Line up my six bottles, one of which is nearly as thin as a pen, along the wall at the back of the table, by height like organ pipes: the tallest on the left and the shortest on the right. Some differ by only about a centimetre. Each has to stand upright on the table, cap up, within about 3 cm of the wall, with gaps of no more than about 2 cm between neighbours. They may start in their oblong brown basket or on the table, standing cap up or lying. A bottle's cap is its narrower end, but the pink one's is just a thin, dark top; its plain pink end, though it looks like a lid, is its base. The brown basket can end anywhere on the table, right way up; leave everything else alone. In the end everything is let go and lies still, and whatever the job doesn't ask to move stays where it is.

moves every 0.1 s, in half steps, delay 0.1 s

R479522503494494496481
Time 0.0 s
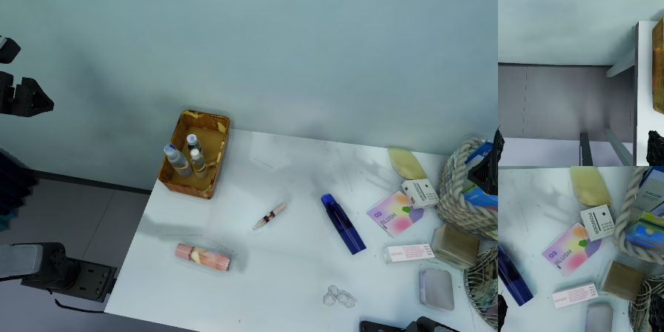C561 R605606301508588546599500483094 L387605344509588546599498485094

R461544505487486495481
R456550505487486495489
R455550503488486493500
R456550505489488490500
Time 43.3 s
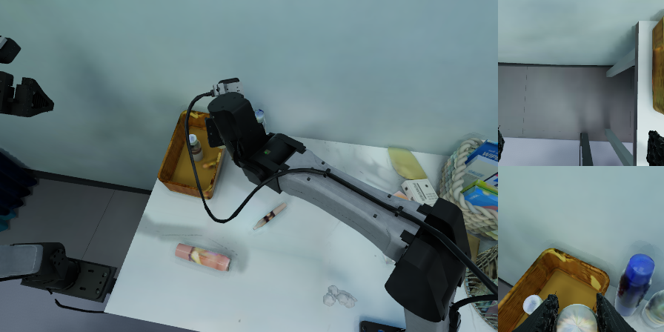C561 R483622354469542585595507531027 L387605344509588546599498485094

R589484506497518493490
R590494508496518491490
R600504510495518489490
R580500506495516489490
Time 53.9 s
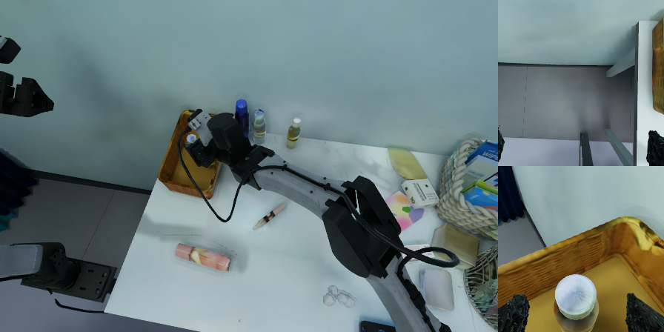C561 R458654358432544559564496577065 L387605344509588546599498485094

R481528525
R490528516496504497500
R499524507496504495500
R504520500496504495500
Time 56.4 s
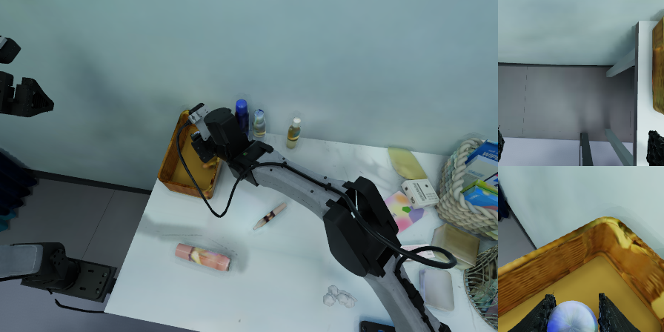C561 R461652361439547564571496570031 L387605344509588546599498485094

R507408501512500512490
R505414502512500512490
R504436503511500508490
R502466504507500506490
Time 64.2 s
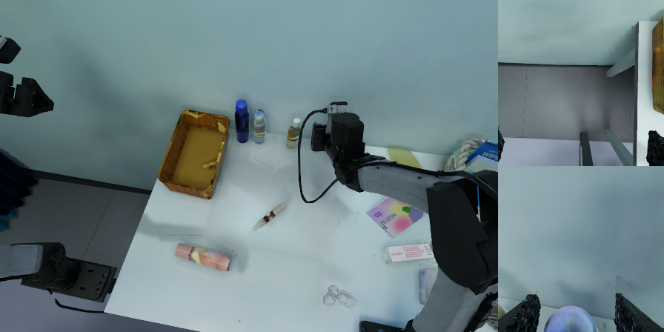C561 R552658372499546589600498503051 L387605344509588546599498485088

R495428503 L536518474497524508486
R495408498 L546518463499528512500
R495388494508500503500 L554520455502532514500
R497386488510500502500 L557524451501532515500
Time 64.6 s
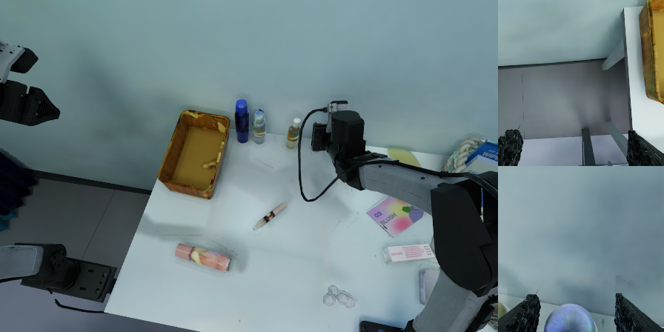C561 R552656372499548588600497503051 L395608340513590543596499473069

R501406469508502503500 L555524452503530516500
R506428451 L553524457503528516500
R510450433 L555528456501528517500
R516482417496500497500 L554528459503526516500
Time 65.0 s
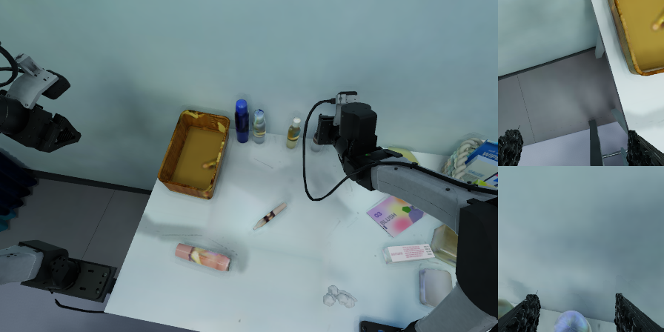C561 R553645368498544590600499502051 L406612331516591538588505452069

R516502413494500496500 L554530459503524516500
R515510411494498496500 L554530459504522514500
R506498438 L553530462504520514500
R495480467 L554532464506520513500
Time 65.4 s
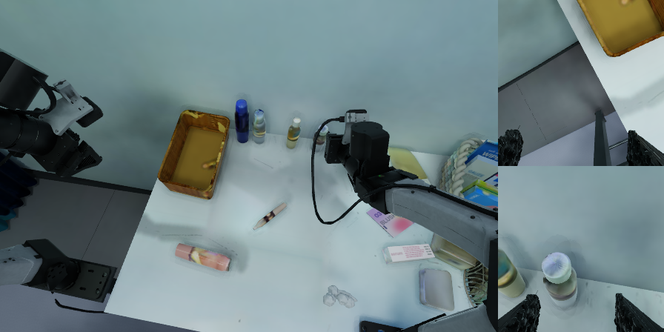C561 R558649355499549587600498502051 L418618322516593533576510436069

R489468490507498501500 L554532464506520513500
R488468494507498501500 L554534465506522513500
R488468493507498501500 L555536467506522513500
R488468493507498501500 L556540469504520514500
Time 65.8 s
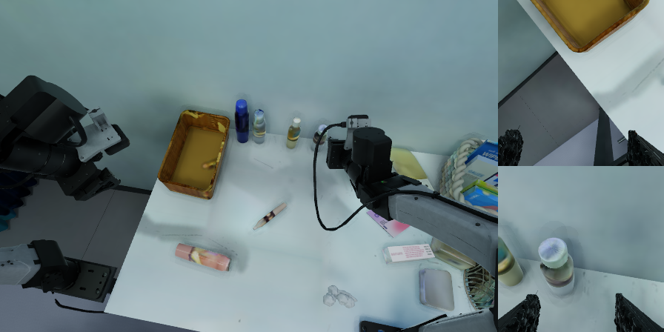C561 R558649353499549587600497502051 L428622314516594530562514423069

R490472494507498501500 L558546468503522516500
R498482496 L558548468505522515500
R504496498 L554546470504522514500
R504504498 L553548468504524514500
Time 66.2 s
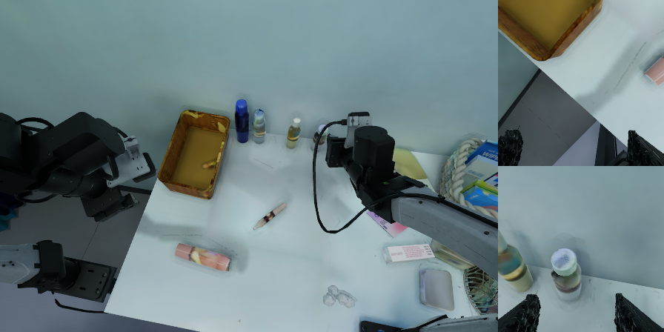C561 R556645353497546589600498504051 L438629306515595527547517413069

R502504499 L555548467504526514500
L553550468504526514500
L553552468505528515500
L553554466505530515500
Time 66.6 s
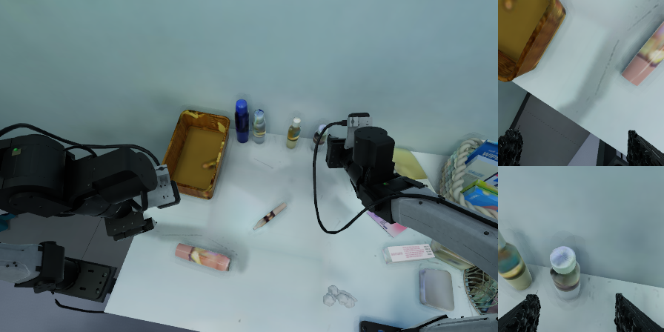C561 R557646352498547588600498504051 L447636299513596523532518407069

L549552468507532514500
L546556467505534515500
L546560467505536515500
L541556470505534515500
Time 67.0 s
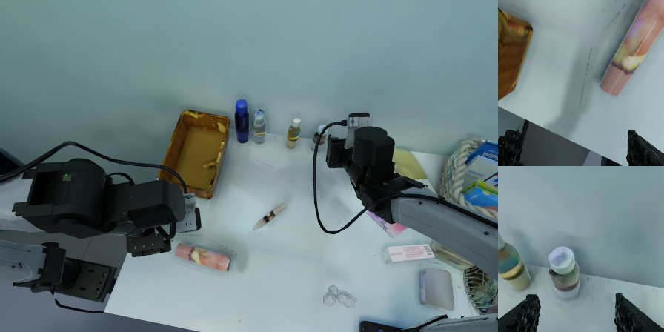C561 R557646352498546589600498503051 L455643293511597521515519403069

L539560466505536515500
L534556469505534515500
L530554470503534516500
L519544480504526514500
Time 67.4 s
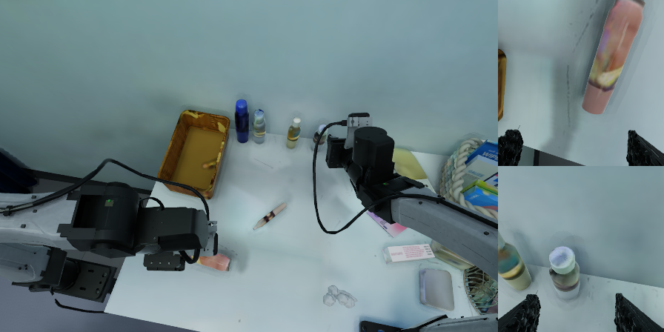C561 R557646352498546589600498503051 L462651287508598520498520402069

L513538485503522512500
L509534487502520510500
L507536488502520510500
L504536489501518511500
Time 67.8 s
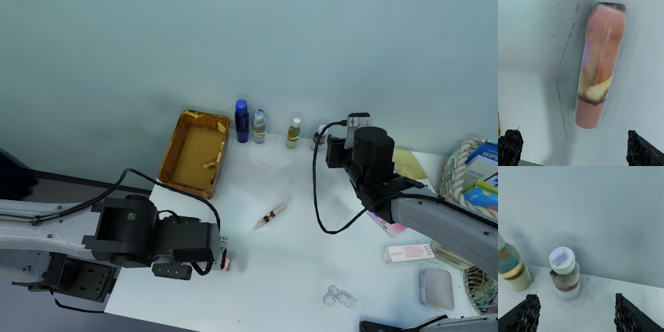C561 R557646352498546589600498503051 L465655285507598520487520403069

L501534488501516511500
L499532489502516513500
L498534487502514513500
L497534488500514513500
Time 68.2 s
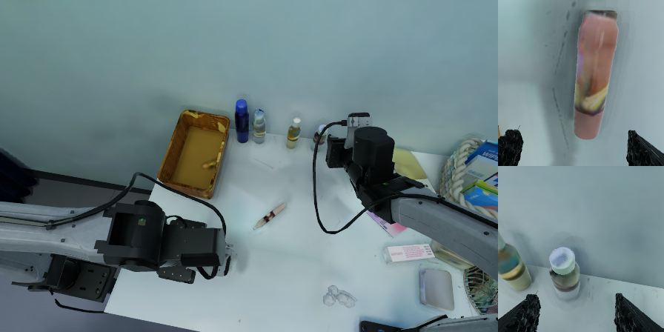C561 R557645352498546589600498503051 L467658284507598520481520404069

L496528491501512511500
L494522492500510509500
L492518493499508507500
L490518494500506509500
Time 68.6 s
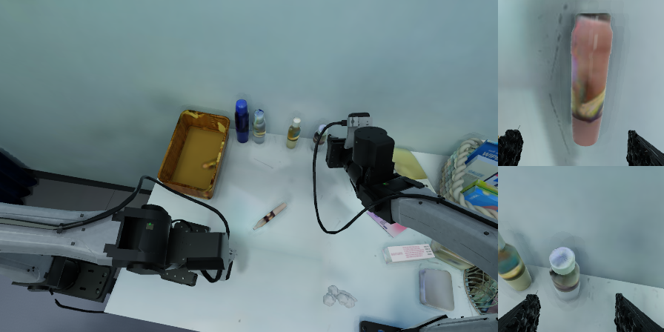C561 R557645352498546589600498503051 L468659283506598520477520405069

L488518494500504509500
L488518494500504509500
L488516494500504509500
L489512496501502506500
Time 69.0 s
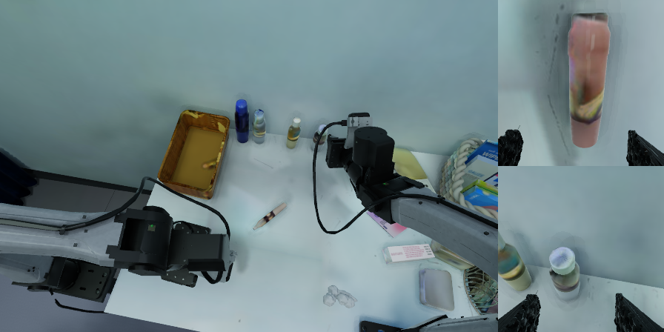C561 R557645352498546589600498503051 L468660283505598519475520405069

L493506499
L496502500
hold
hold
